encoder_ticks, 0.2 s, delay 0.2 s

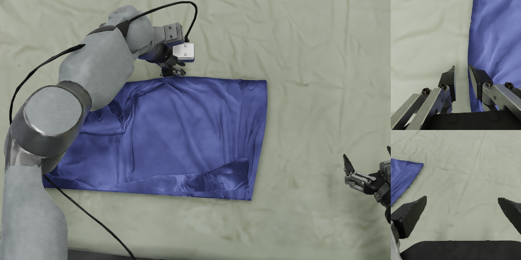R joints -94 59 44 106 23 -20 -20, 422 -332 148, 78 22 -58, 27 -96 1, 100. L joints -6 -78 87 -29 -49 7 46, 628 101 31, 11 -31 -94, -98 -16 -6, 20. Camera 145 28 1304, 25 2 -97, 8 -100 0
976,2717,2545,3253,2312,1825,1823,100,1979,1160,3039,1716,1494,2127,2567,20

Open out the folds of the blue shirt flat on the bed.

976,2717,2545,3253,2312,1825,1823,100,1936,1231,3026,1569,1471,2203,2544,20
